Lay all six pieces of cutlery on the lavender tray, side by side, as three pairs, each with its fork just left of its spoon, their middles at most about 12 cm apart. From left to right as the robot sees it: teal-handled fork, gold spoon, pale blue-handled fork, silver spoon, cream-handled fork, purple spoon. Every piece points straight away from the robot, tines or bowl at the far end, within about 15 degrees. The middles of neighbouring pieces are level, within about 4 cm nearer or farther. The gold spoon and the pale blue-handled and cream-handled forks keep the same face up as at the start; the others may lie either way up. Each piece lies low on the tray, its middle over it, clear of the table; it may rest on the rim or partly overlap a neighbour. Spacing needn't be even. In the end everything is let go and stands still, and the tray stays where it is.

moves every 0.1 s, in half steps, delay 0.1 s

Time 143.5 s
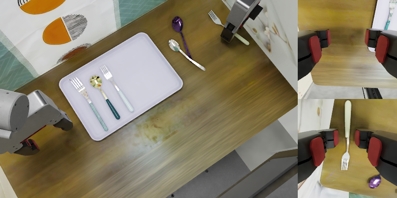C576 R581754382500600500436500423057e588610322 L424731279500600500583500556106e423606212

hold
hold
hold
hold
hold
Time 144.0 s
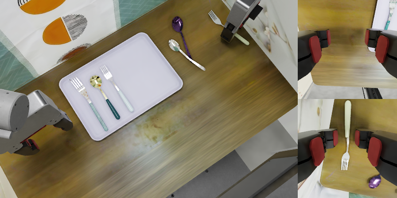C576 R581754382500600500436500423057e588610322 L424731279500600500583500556106e423606212

R500502500
hold
hold
hold
hold
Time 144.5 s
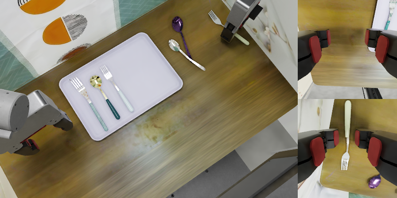C576 R581754382500600500436500423056e588610322 L424731279500600500583500556106e423606212

hold
hold
hold
hold
hold
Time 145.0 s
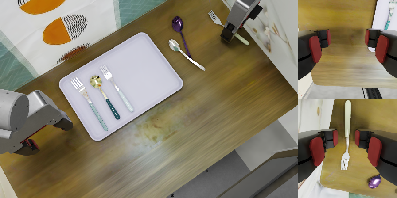C576 R581754382500600500436500423057e588610322 L424731279500600500583500556106e423606212

hold
hold
R500500500
hold
hold
